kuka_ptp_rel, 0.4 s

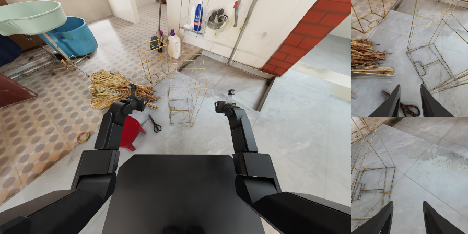R joints -8 8 -4 -84 -16 6 40, 613 -251 256, 80 11 -59, 3 -99 -14, 40. L joints 9 -16 1 88 28 -23 -44, 605 214 306, 74 -41 -53, -40 -91 15, 28. Torso joints 320. Base. Camera 218 26 773, 50 1 -87, 0 -100 -1

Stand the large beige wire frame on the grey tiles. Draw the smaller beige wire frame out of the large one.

R: PTP_REL {A1 -2.14, A2 -0.80, A3 -2.40, A4 2.74, A5 -8.13, A6 2.35, A7 3.46}
R: GRIP(39.9)
L: PTP_REL {A1 3.22, A2 -1.24, A3 0.10, A4 -3.48, A5 14.63, A6 -6.43, A7 -5.19}
L: GRIP(28.5)
